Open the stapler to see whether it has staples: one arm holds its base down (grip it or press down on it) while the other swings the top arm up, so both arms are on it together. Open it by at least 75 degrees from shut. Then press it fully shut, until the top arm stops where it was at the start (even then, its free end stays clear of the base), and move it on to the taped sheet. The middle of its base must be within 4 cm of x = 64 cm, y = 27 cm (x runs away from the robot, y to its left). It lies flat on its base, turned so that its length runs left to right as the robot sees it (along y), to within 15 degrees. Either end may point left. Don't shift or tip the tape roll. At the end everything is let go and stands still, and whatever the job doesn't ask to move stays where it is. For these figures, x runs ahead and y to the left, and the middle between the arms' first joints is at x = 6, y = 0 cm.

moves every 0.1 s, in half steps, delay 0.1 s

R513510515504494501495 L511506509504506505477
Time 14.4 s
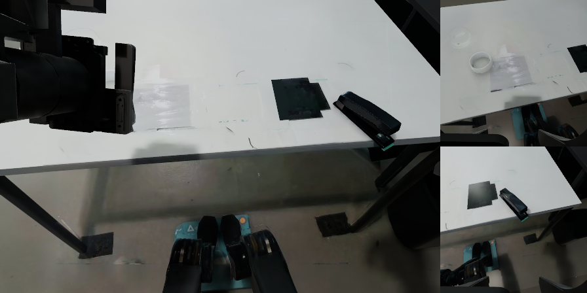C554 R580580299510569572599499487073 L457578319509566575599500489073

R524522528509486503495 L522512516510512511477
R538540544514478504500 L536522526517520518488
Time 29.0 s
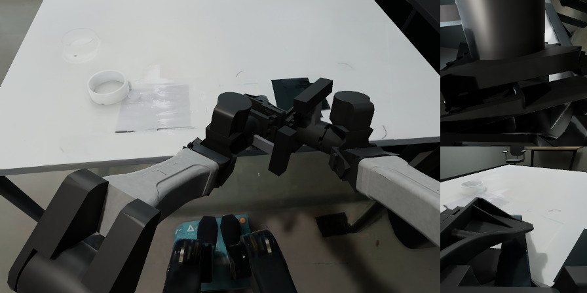C554 R526629356432531566571504571034 L524619366569527568494595468050

R503456520513500500490
R503464520512500498490
R502470518512498498490
R502474518510498499490
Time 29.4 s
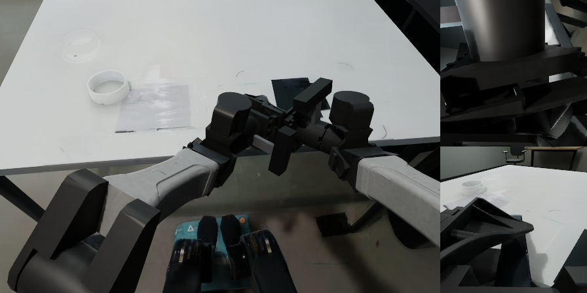C554 R526629356432531566571504571034 L524619366569527568494595468050

R501480516509498497490
R503486516508498497490
R503492516507498496490
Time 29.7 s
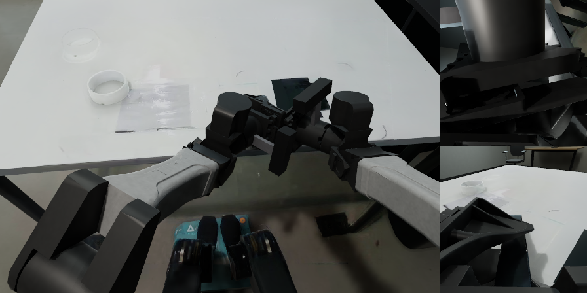C554 R526629356432531566570504571034 L524619366569527568494595468050

R501492516508500497490
R503492516508500497490
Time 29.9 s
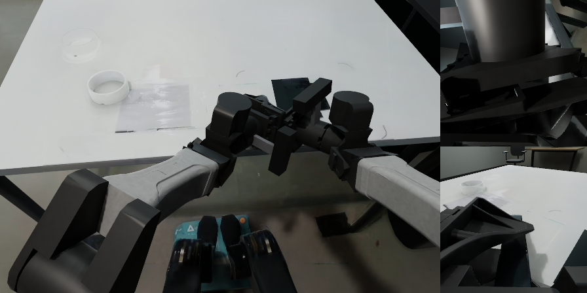C554 R526629356432531566570504571034 L524619366569527568494595468050

R503490516506500498490
R503492516506500498490
R503490516506500498490
R503492516506500498490
R503490516506500498490
R501490516506500498490
R503490516506500498490
R501500504499500498490 L496506495500500500475
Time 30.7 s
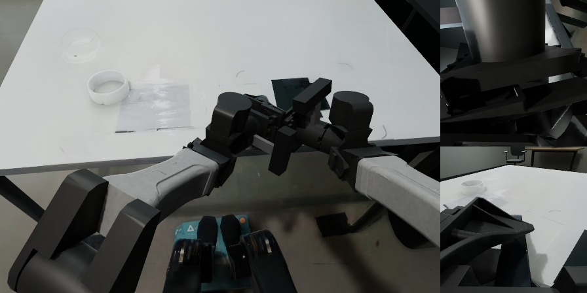C554 R526629356432531566570503571034 L524619366569527568494595468050

R502510493494500500490 L491514492500500500475
R502510493494500500490 L491512492499500498487
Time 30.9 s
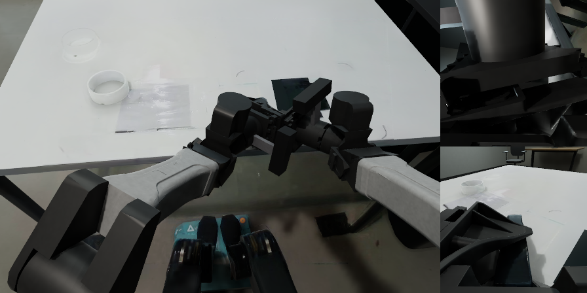C554 R526629356432531566570503571034 L524619366569526568495595468033

R502510493 L493514492
R502510493 L493504492488502489500
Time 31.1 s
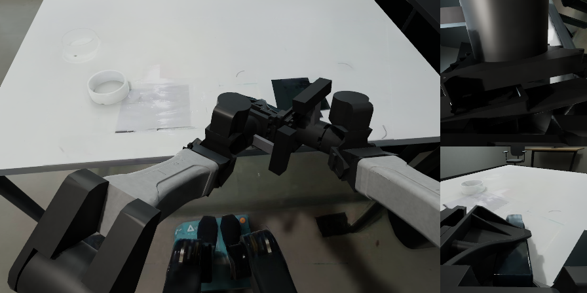C554 R526629357432531566570503571034 L524619366569526568496595469028

R502510493 L492494494480502479500
R502510493 L485484499470502468500
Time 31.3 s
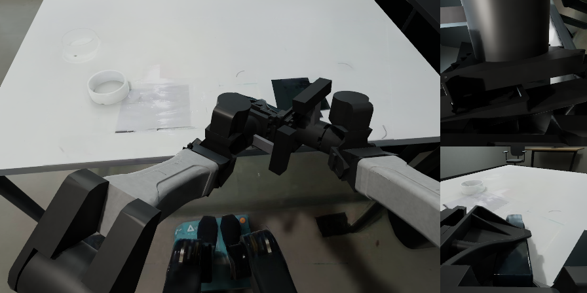C554 R526629357432531566570503571034 L524619366569525568497595467028

R502510493 L480474504463502460500
R502510493 L475468508457500455500
